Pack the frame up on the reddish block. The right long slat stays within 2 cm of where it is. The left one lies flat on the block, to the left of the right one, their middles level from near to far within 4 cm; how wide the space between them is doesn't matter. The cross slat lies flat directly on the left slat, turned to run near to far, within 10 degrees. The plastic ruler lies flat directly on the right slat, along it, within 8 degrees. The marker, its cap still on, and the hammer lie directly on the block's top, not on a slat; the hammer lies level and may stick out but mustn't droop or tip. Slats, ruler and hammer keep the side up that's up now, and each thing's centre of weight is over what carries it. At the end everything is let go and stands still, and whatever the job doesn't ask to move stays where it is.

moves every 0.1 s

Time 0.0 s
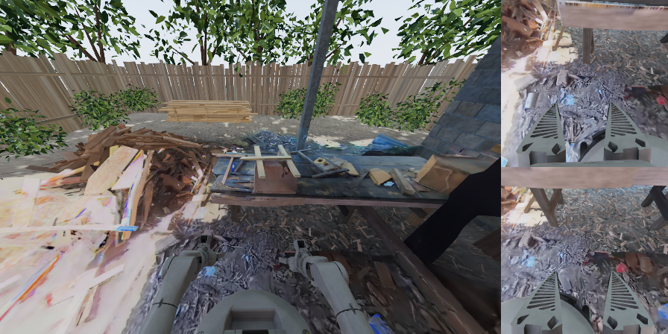C533 R556715347497587549600502504119e551607230 L446711350500586550600499500119e435608232 E500533

L504498504e500500502 B500500501 E502501
L514491514502502498500e500501508
L531480529505504496500e499501515
L547468543507507494500e498501524
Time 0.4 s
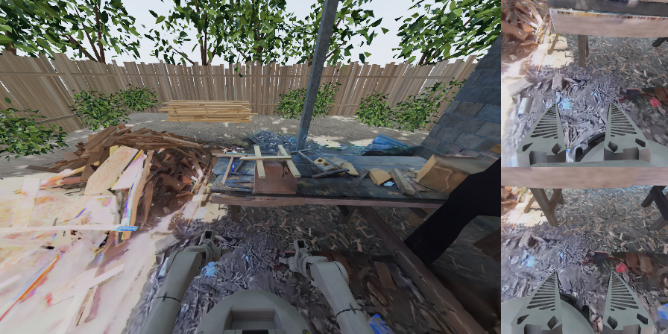C533 R556715347497587549600502504119e551607230 L455706357506584554600496496119e435608236 E500533

L559454556509509492500e497500534
L571442561510511491500e497498541
L582431562511513491500e497495548
L589421558512515491500e497491553
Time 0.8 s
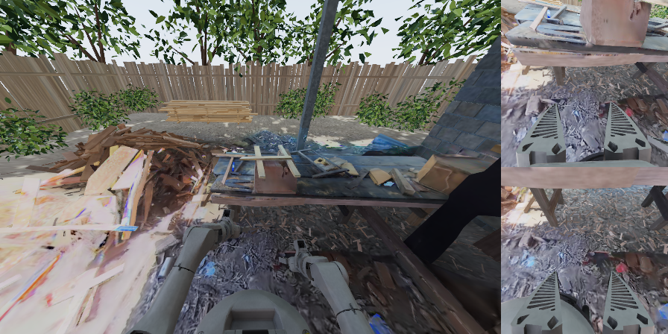C533 R556715347497587549600502504119e551607230 L487683379527574561596484477119e434606253 E500533

L594413550512518492500e496487557
L596409538512520493500e496481560
L595409524511521494500e496475562
L591414508510523497500e496469562
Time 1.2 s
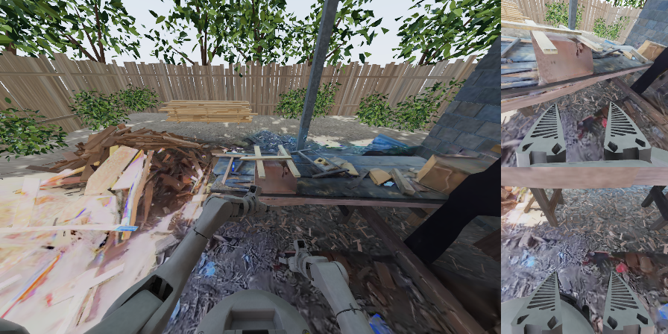C533 R556715347497587549600502504119e551607230 L529650389552562559583480447119e433598276 E500533

L582422493510524500500e496462562
L571433481508524503500e495456559
L555448472506523506500e495449557
L538463467505522509500e495443552
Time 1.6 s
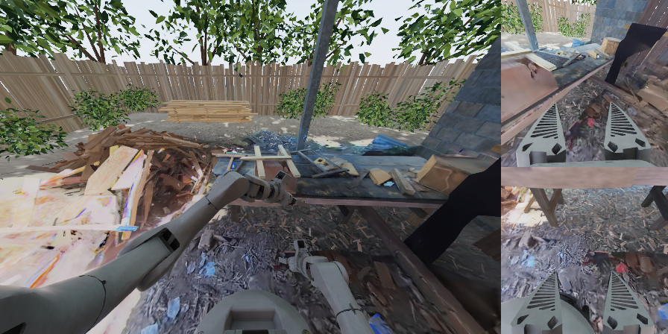C533 R556715347497587549600502504119e551607230 L558628376568561541559487420119e431581298 E500533

L518479466504520513500e494440546
L499491468503518515500e494436540
L480499473501515517500e493433534
L460506481500511519500e492431527
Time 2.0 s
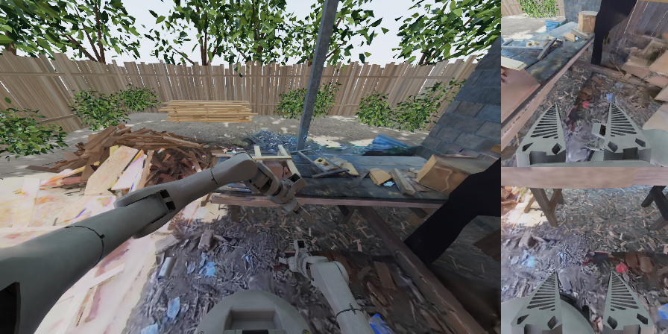C533 R556715347497587549600502504119e551607230 L557630358561576522538497408119e429557313 E500533

L446507490500507520500e492431520
L433506496499504521500e492431514
L424501501498501520500e491432507
L419495505497498519500e490435501
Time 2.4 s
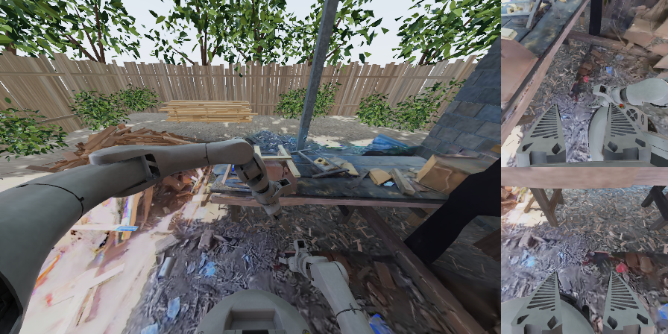C533 R556715347497587549600502504119e551607230 L530635351538592514533500406119e426531318 E500533

L417489507497495518500e490438496
L418483507497492516500e490442492
L422478506497491514500e489446488
L428474504496490512500e490451486
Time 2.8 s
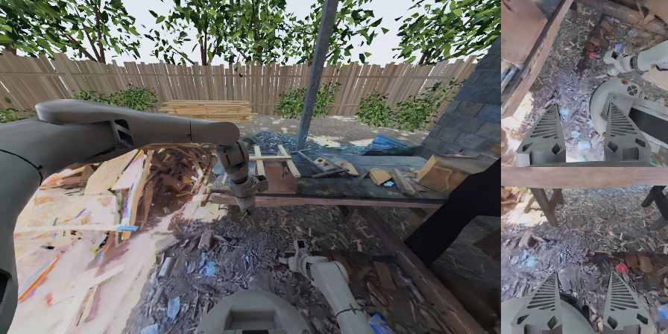C533 R556715347497587549600502504119e551607230 L497632349515599508543501410119e422510315 E500533

L436472500496489510500e490456484
L443472499497489508500e490461483
L452473498498489506500e491466483
L461474496498490505500e492471483
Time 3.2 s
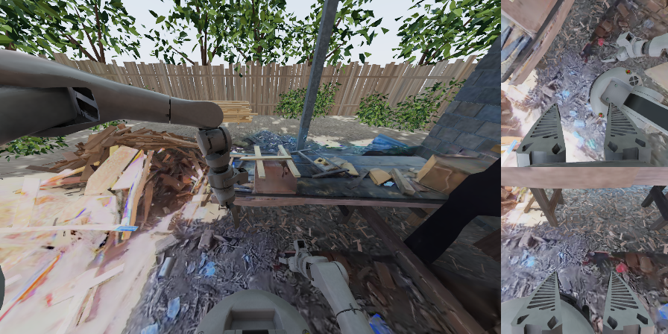C533 R556715347497587549600502504119e551607230 L475623346503600503556501417119e418496309 E500533

L470477496498492503500e493477485
L477482496499494502500e494482488
L484486496499495501500e495487491
L491491498499497501500e498493494
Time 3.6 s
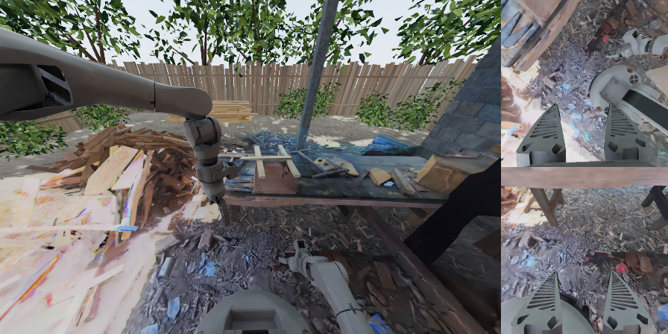C533 R556715347497587549600502504119e551607230 L467617344500600500563500422119e416489305 E500533

L496496499e499497498
hold
hold
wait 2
R506508486499500500500e503499493
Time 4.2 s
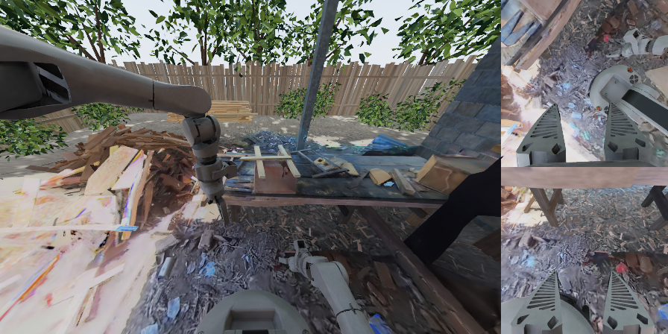C533 R556715346496587549600502504119e551607228 L466616344500600500563500423119e416489304 E500533

R522526451495501500500e511497474
R541543408490502499500e520492454
R550547383488502499500e524486443
R548538385489501499500e523482445
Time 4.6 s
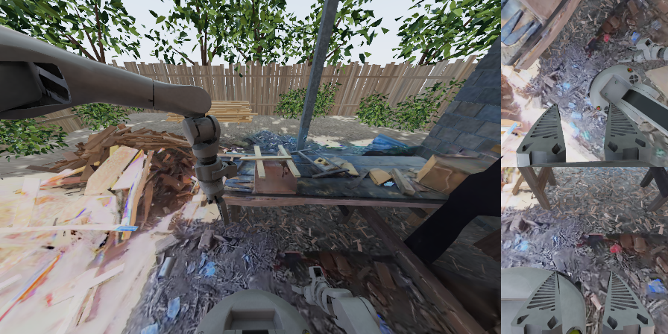C533 R572729314498592539600501502119e558604215 L466616344500600500563500423119e416489304 E500533

R533523417492501499500e517485461
R514509461496500499500e508492482
R505502490
R502500499
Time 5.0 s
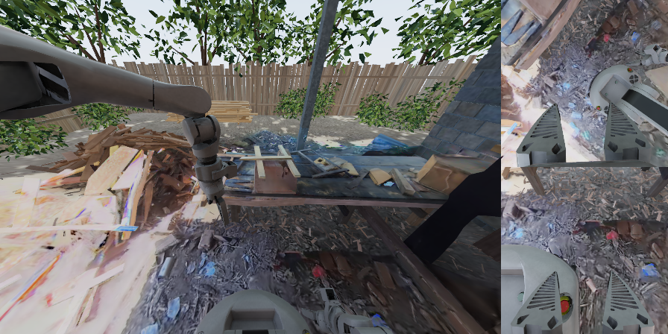C533 R577734298499594534600501501119e561601207 L466616344500600500563500423119e416489304 E500533

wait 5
B505502497
B510503494
B514505492
B518506491
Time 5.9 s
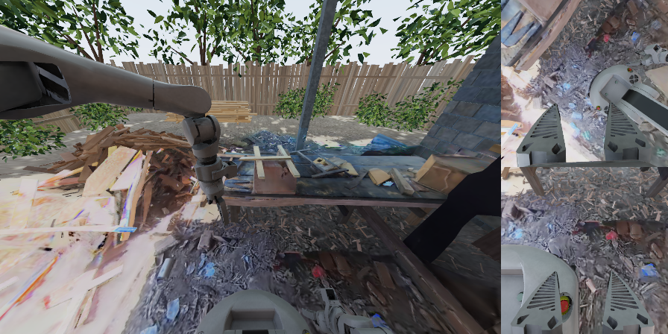C533 R577732294500594534600500500119e560599202 L466615341500600500563500422119e416487302 E500533

B520508490
B521508490
B521509490
B521509490
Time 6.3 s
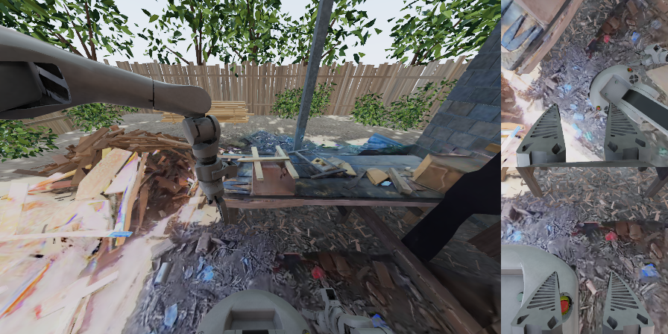C533 R577738295500594534600500500119e560605204 L466621342500600500563500422119e416493303 E500533

B521509490
B521509490
B521508490
B521508490
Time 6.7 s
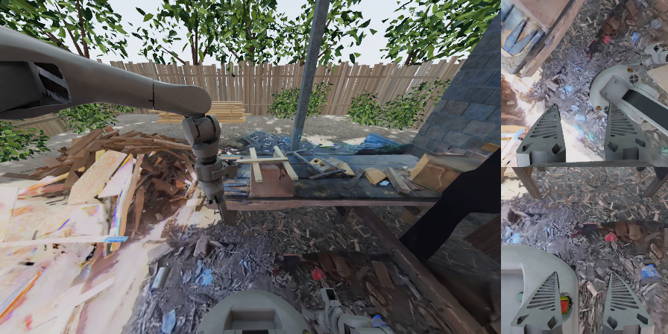C533 R580733299500594534600500501119e563600207 L469615346500600500563500422119e419488306 E500533

B521508490
B521509490
B521509490
B521509490
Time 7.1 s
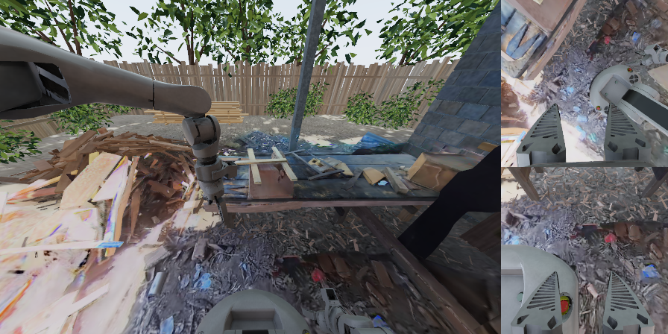C533 R575735295499594534600500501119e558602203 L463617341500600500563500423119e413490301 E500533

B521509490
B521509490
B521509490
B521509490
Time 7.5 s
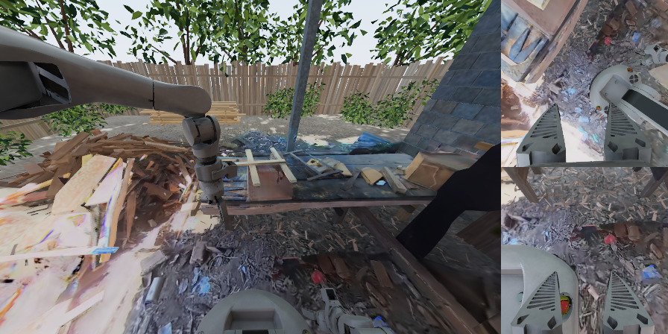C533 R582729297499594534600500501119e566597205 L471612344500600500563500422119e421484304 E500533

B521509490
B521509490
B521509490
B521509490
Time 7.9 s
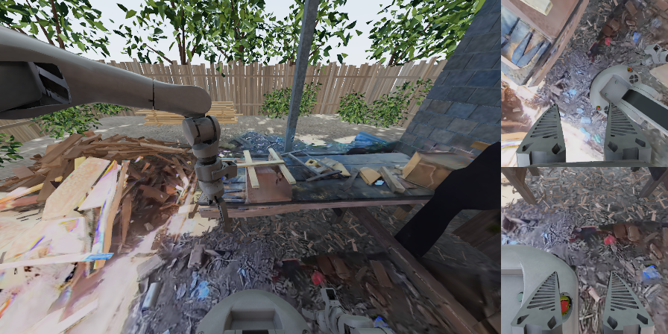C533 R580734297499594534600500501119e563601205 L468617343500600500563500422119e419489303 E500533

B520509490
B520509490
B520508490
B521508490
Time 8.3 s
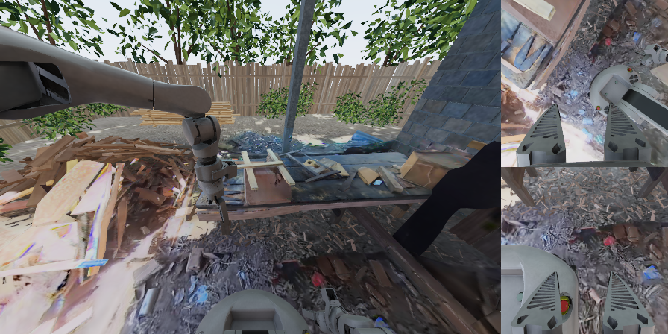C532 R577735299500594534600500501119e560603207 L465618346500600500563500422119e415490306 E500533

B521508490
B521509490
B521509489
B521509490
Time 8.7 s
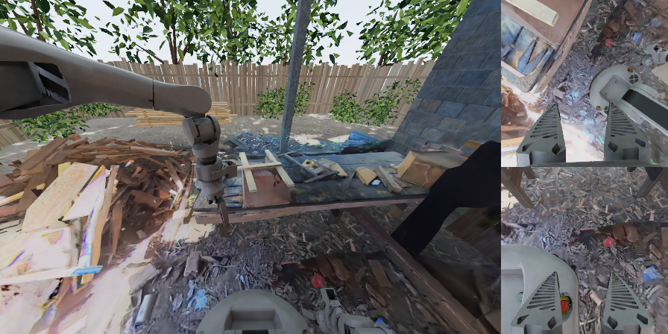C534 R577737297500594534600500499119e558604206 L466620346500600500562500421119e416492307 E500533

B521509490
B521509490
B521509490
B520509490
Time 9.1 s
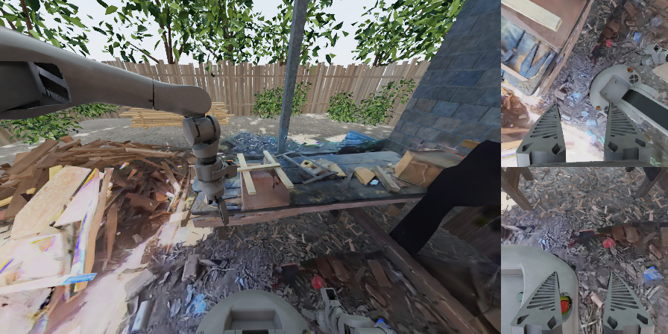C533 R577736298499594534600500501119e561603206 L466618344500600500563500423119e416491305 E500533

B520509490
B520509490
B520509490
B521509490
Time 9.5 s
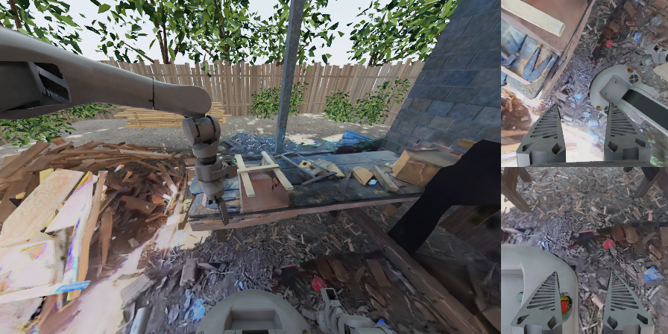C533 R579732297500594534600500501119e562600205 L468615344500600500563500422119e418487304 E500533

B521509490
B521509490
B521509490
B521509489
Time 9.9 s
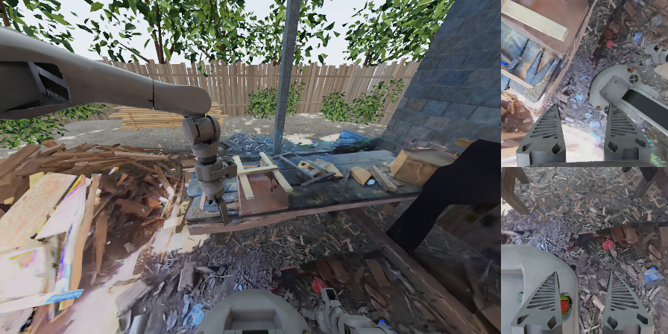C533 R582734304499594534600500502119e567602211 L470617348500600500564500423119e421489308 E500533

B521509490
B520509490
B520509490
B520509490
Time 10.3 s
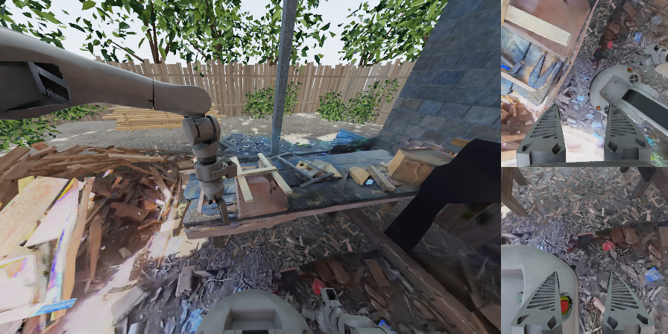C532 R580728296500594534600500501119e562595205 L468611343500600500563500422119e418483304 E500533

B520509490
B521509490
B521509490
B521509490
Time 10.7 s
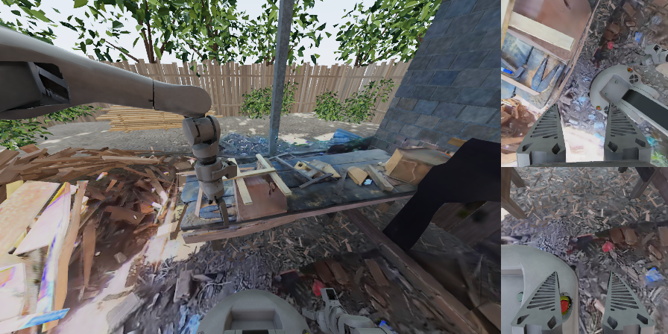C532 R580736297499594534600500501119e563603205 L468618343500600500563500422119e418491304 E500533

B521509490
B520509490
B520509490
B520509490
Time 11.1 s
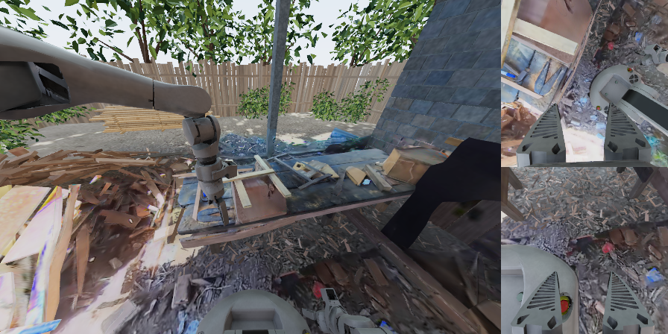C533 R581735298500594534600500500119e564603206 L469618345500600500563500422119e420490305 E500533

B520509490
B520509490
B521509490
B521509490
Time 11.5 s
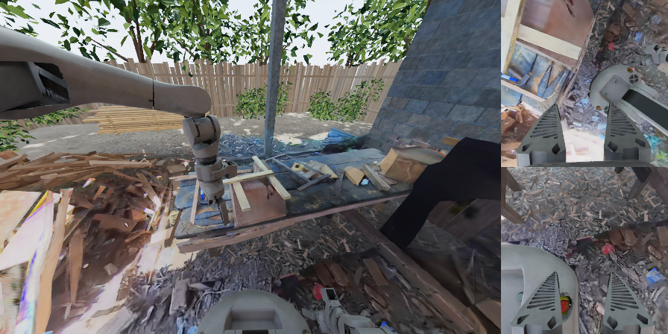C532 R581734299500594534600500500119e564602207 L470617346500600500563500422119e420489307 E500533

B521509490
B520509490
B520510490
B520510490
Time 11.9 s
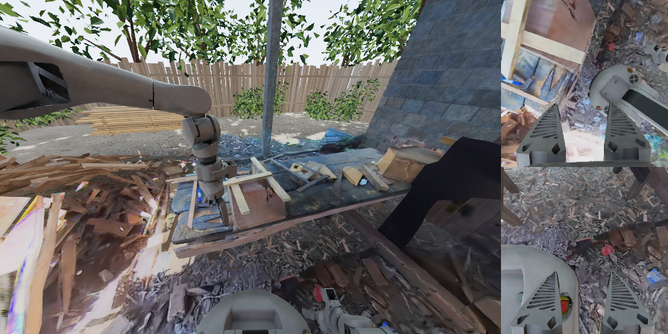C533 R580738301499594534600500501119e564606209 L468621346500600500564500423119e419493307 E500533

B520510489
B520509490
B520509490
B520509490
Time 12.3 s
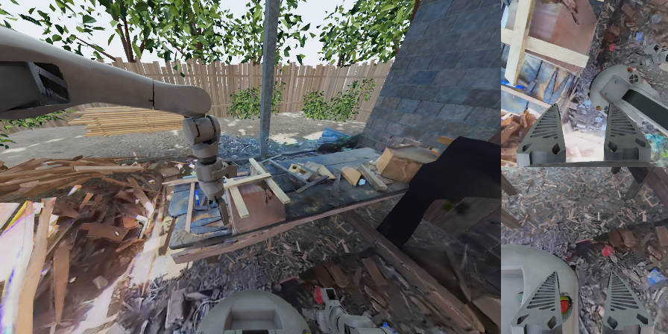C534 R579737298499594534600500501119e562605206 L467620344500600500563500423119e418493304 E500533

B521509490
B521509490
B521509490
B521509490
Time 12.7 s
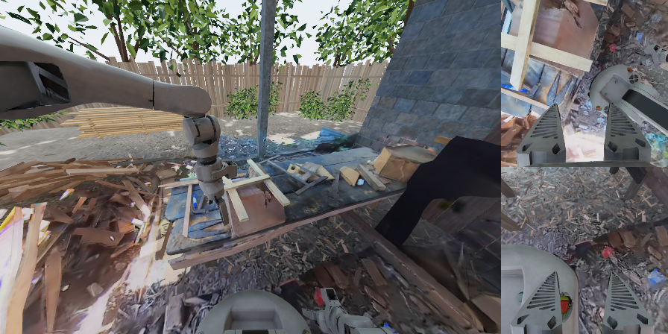C533 R578735298500594534600500501119e561603206 L466618344500600500563500422119e416490305 E500533

B520509490
B520509490
B520508490
B520508490
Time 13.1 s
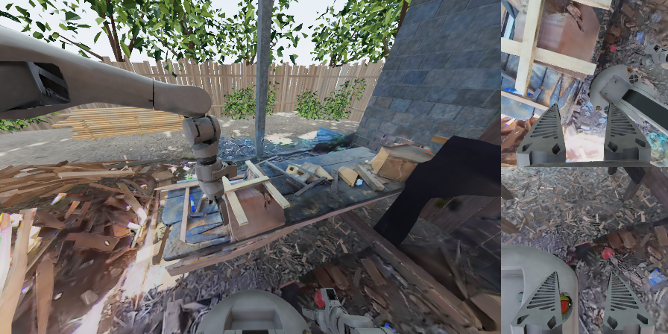C533 R578736297500594534600500500119e560604205 L467619344500600500562500422119e417491305 E500533

B521508490
B521508490
B521508490
B521508490
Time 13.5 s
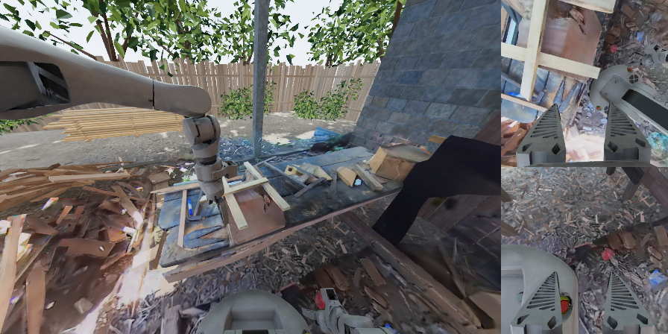C533 R581735299499594534600500501119e564602207 L469617345500600500563500422119e420490306 E500533

B521508490
B521507490
B521507490
B521507490
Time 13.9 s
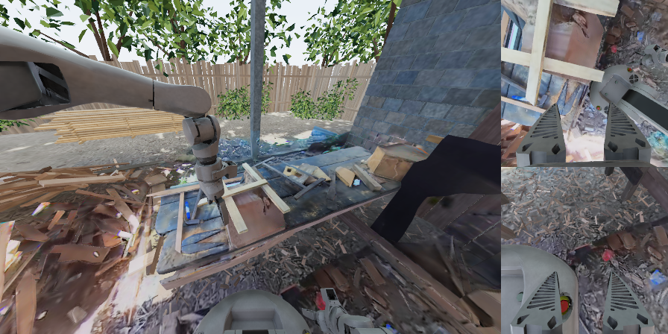C532 R580732299499594534600500501119e563600207 L468615344500600500563500423119e418487305 E500533

B521506490
B521506490
B522506490
B522506490
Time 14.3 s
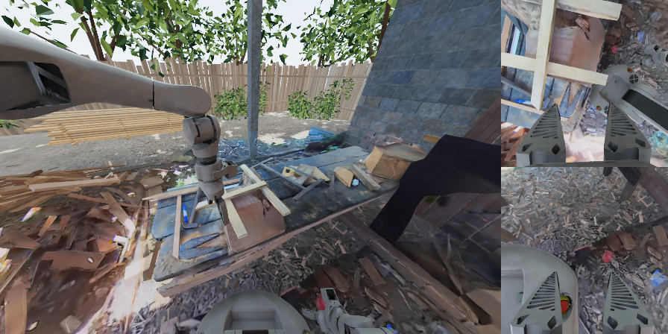C534 R577736295500594534600500500119e560603203 L465619342500600500563500422119e416491303 E500533

B522506490
B522505490
B522505490
B522505490
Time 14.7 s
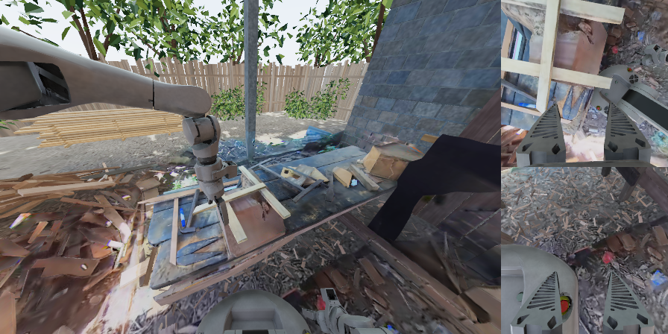C533 R579734297500594534600500500119e562601205 L467616344500600500563500422119e418489305 E500533

B522506490
B522506490
B522506490
B521506490
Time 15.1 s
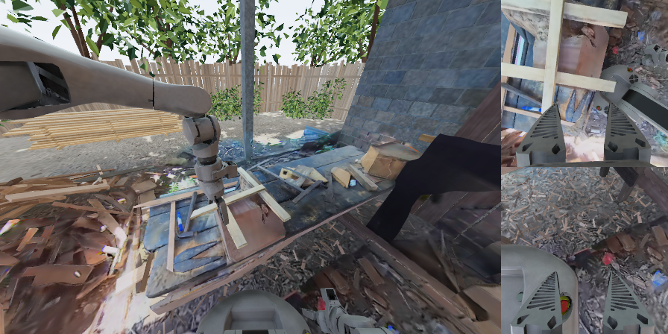C533 R583733298499594534600500502119e567601206 L471616343500600500564500423119e422489303 E500533

B521506490
B521506490
B522505490
B522505490
